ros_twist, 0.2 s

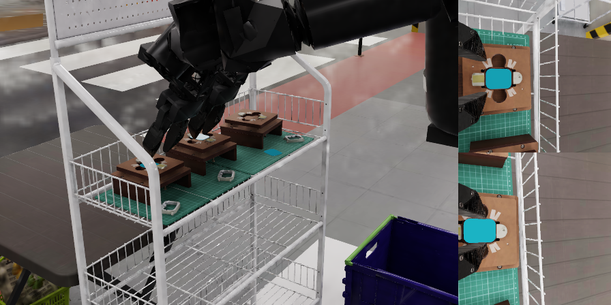R 645 -42 114, 45 -3 -89, -9 -100 -1, 33. L 611 151 136, 47 -1 -88, -5 -100 -1, 43. Camera -200 1057 624, 53 -76 -38, -82 -57 0

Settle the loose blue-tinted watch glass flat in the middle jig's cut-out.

right_twist: {linear: {x: 0.003, y: -0.004, z: -0.010}, angular: {x: 0.00, y: 0.00, z: 0.00}}
right_gripper: {position: 0.028}
left_twist: {linear: {x: 0.000, y: 0.000, z: 0.000}, angular: {x: 0.00, y: 0.00, z: 0.00}}
left_gripper: {position: 0.044}
